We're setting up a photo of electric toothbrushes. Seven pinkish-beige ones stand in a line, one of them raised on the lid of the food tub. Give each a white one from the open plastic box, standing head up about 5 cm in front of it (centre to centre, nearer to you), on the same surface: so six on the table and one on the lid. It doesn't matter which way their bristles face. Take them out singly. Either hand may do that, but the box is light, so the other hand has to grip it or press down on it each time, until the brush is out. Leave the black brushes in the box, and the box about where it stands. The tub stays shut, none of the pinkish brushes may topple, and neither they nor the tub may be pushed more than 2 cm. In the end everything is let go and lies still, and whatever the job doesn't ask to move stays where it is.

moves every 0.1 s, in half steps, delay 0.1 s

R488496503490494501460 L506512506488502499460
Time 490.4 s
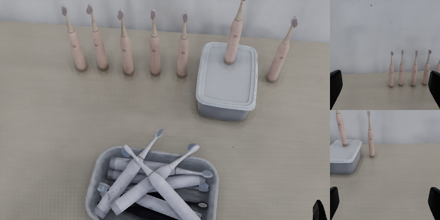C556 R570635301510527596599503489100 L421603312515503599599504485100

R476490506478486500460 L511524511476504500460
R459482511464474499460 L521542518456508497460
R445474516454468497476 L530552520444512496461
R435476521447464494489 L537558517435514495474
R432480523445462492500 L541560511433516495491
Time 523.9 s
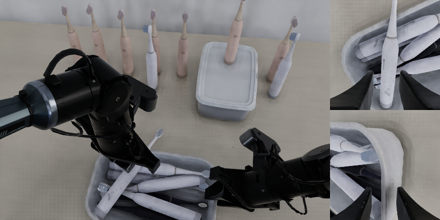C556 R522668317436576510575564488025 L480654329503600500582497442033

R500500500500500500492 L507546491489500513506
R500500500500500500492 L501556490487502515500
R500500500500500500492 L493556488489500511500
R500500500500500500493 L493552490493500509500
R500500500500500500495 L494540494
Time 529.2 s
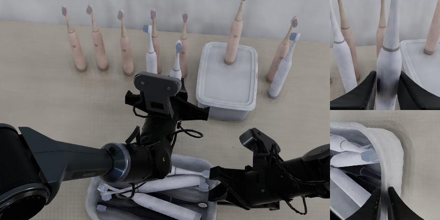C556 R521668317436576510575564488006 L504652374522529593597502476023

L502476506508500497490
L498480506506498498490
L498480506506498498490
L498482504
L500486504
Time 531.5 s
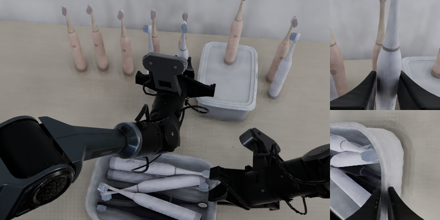C556 R521668317436576510575564488006 L509654390523522595597499477023

L502542504
L500532502
L498524502
L498518502
L498516502
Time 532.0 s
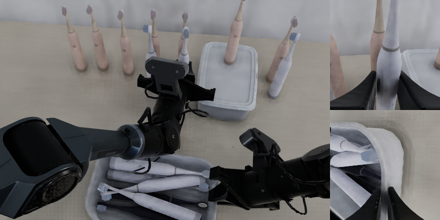C556 R521668317436576510575564488006 L509658391524523594597500476023

L498516500
L498512500
L500508500
L500504498
L500504498
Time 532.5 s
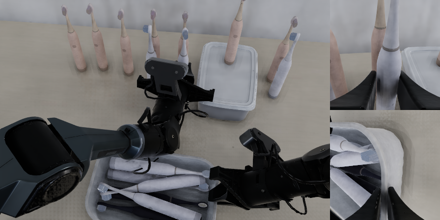C556 R521668317436576510575564488006 L509659391523524594597500476023

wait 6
L500502500500500500520
L500502500500500500520
L500502500500500500512
hold
hold
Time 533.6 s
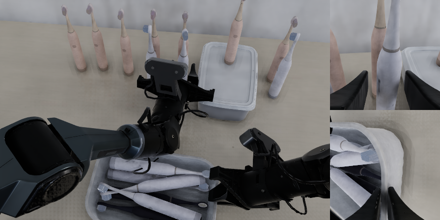C556 R521668317436576510575564488006 L509659391523524594597500476042

hold
L497498490
L496494478
L491482457
L489460439
L504418419504510494500
L517390406503518490500
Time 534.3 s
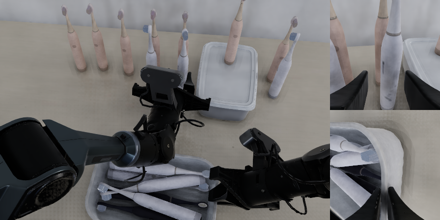C556 R521668317436576510575564488006 L507659384524527593597501475042

L538378411499536488500
L558382415495552488500
L559410425490562501500
L549436434487566511500
L522476442484558531500
